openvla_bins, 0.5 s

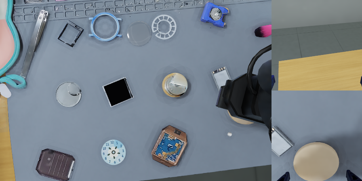R 165 27 689, -7 1 100, 96 26 7, 68. L -255 -224 474, 11 -94 31, 99 12 4, 103. Camera 703, 8 -1 -100

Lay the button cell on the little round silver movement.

117 146 122 127 128 127 67 128 128 128 128 128 128 255
